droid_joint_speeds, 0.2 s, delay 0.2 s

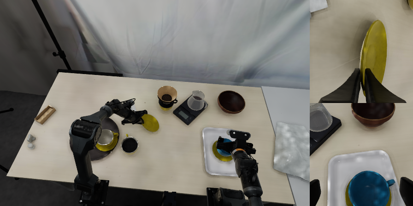R joints -3 46 -24 -5 27 7, 238 -330 191, 73 -8 -68, -11 -99 0, 99. L joints -11 111 -67 -46 45 10, 368 118 68, 13 -52 -84, 20 -82 54, 5. Camera -137 15 1023, 56 3 -83, 8 -100 2

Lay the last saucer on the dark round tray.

[0.00, 0.00, 0.00, 0.00, 0.00, 0.00, 0.00, 0.24, -0.07, -0.29, 0.20, 0.36, -0.17, 1.00]
